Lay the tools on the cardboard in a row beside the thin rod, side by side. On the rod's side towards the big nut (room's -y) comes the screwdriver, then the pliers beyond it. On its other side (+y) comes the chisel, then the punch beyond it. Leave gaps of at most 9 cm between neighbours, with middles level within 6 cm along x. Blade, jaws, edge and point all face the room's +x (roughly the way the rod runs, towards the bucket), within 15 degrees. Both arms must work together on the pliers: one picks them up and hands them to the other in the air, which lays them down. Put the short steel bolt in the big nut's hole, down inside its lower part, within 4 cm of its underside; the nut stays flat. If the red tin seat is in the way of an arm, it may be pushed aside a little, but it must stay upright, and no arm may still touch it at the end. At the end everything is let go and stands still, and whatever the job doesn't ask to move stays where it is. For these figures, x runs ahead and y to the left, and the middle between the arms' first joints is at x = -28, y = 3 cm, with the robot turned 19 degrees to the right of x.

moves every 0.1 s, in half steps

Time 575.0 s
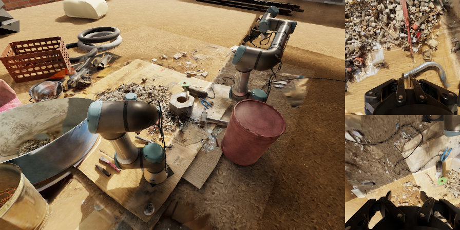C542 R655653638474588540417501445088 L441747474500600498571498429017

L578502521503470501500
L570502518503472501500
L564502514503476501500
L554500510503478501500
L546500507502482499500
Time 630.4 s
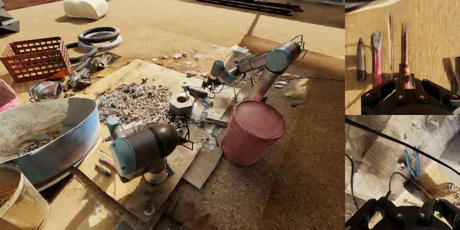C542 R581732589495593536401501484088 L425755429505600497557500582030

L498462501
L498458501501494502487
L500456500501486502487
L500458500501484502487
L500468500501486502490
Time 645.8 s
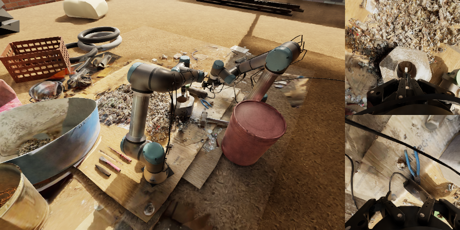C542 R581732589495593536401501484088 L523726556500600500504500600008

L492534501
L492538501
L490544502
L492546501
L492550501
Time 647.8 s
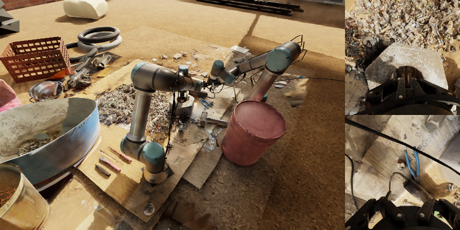C542 R581732589495593536401501484088 L522744556500600500504500600013

L498504501
L498490501
L498476501
L500464500
L500454500
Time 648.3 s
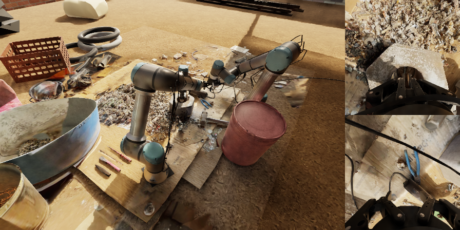C542 R581732589495593536401501484088 L521743556500600499504501600013

L501446502
L501444502
L501444502
L501450502
L502450499502500499539
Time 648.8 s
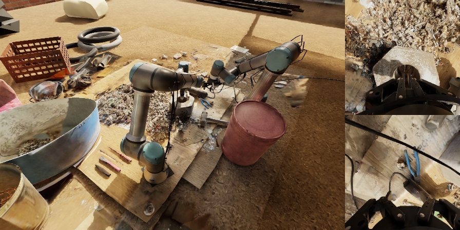C542 R581732589495593536401501484088 L521736556500600499504501600013

L502450499502500499539
L502448499502500499539
L502446499502500499538
L503444501502500499522
L503444501502500499507
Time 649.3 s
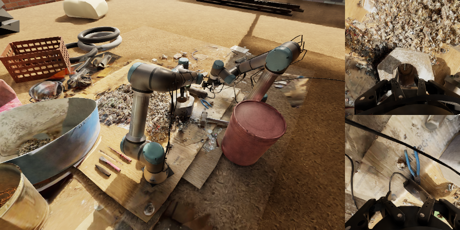C542 R581732589495593536401501484088 L521729556500600499504501600052

L503444501
L502450499
L500462500
L500472500
L502482499
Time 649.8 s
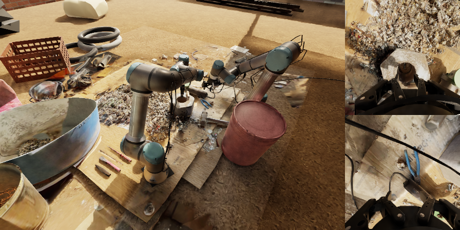C542 R581732589495593536401501484088 L521724556500600499504501600051

L502488499
L502490499
L502492499
L503494501
L503496501
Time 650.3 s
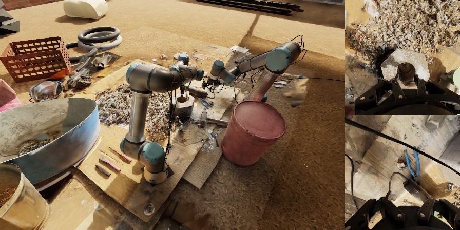C542 R581732589495593536401501484088 L521723556500600500504500600051

hold
hold
hold
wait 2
R494508492496498500460
R489516485491496499460
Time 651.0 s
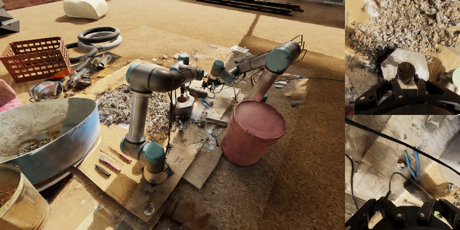C542 R581732589495593535401501484088 L522722556500600500504500600051

R484522476487496499460
R480526472484494498490
R478528468481494497460
R480524472483494496463
R480524472483494496475
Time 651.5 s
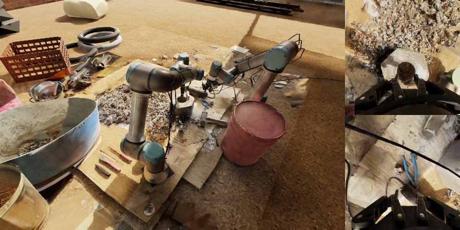C542 R579736585495596527402500482044 L522722556500600500504500600051

R479526470485494495475
R478526468483494496483
R477528466483494496495
R475530467483494496500
R480524472486494497500
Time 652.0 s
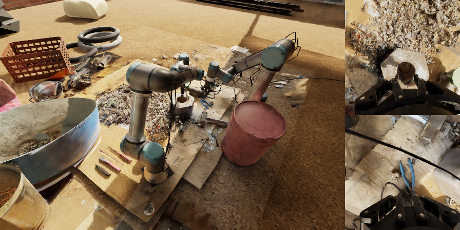C542 R576740580496598519402501478023 L522722556500600500504500600051

R480526472483494496500
R479526470483494496500
R478526468483494496500
R475528467483494496500
R475528467481494497500
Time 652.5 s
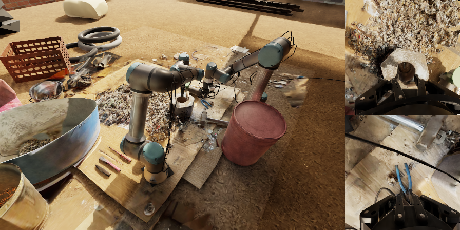C542 R572744576498599511403501476022 L522722556500600500504500600051

R480524472483494496500
R480526474486494497500
R484526476488494496500
R484526478488496496500
R488528481490496498500
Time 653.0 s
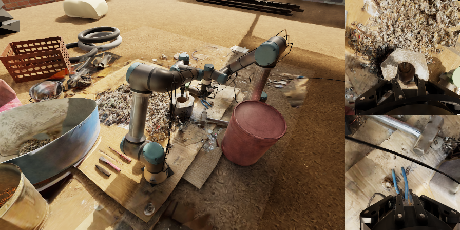C542 R570748572499600503404500473022 L522722556500600500504500600051

R490528487493498499500
R492528490
R493526494496498500500
R496522495
R498520494
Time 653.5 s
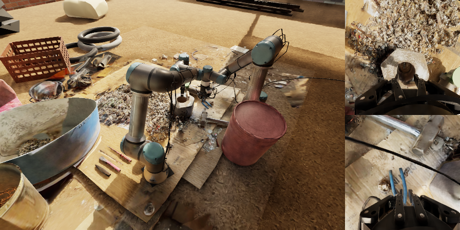C542 R569752571500600500404500472022 L522722556500600500504500600051

R498520496
R499520498
R499518498
R501518497
R501516497
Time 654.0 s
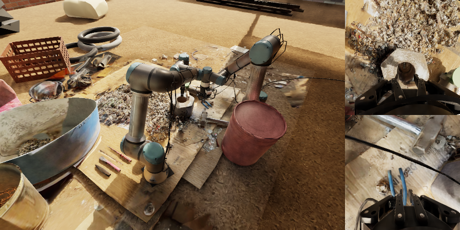C542 R568754571500600500404500472022 L522722556500600500504500600051

R501516497
R499514498
R500512500
R500512500
R500510500
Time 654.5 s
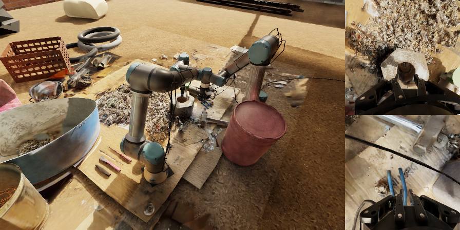C542 R568756570500600500404500472022 L522722556500600500504500600051

R502510499
R502510499
R501510497
R500510500
R500510500
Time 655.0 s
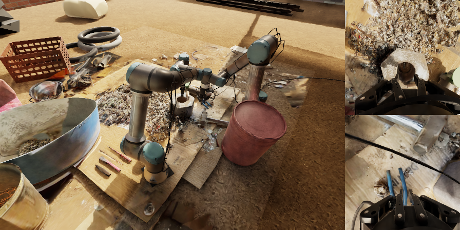C542 R568757570500600500404500472022 L522722556500600500504500600051

R500510500
R500510500
R501510497
R501508497
R501504497
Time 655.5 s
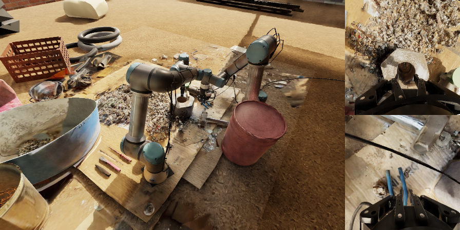C542 R568759570500600500404500472022 L522722556500600500504500600051

hold
hold
hold
R500500500500500500478
R500500500500500500478
R500500500500500500478
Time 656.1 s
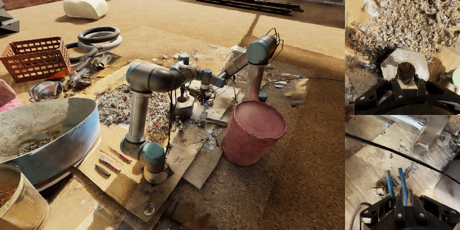C542 R568759570500600500404500472019 L522722556500600500504500600051

hold
R499498498500494500485 L508496508499500498500
R498496494500486500485 L517492515500502494500
R497496493500484500485 L520490516500502494500
R496494491500480500490 L526490522499504492500
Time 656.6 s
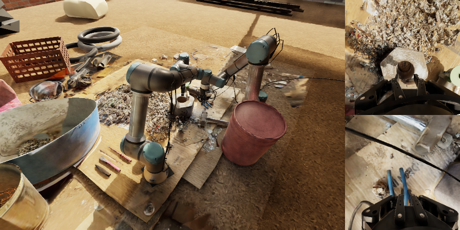C542 R568759570500600500405500468016 L523721557502600500504500600051

R494492490500478500490 L530488524498506490500
R494492492500480500490 L526490522498506490500
R494480496500484500490 L530488524498506490500
R495470498501490502490 L532488526497506488500
R496468502503494501490 L529490523498504490500
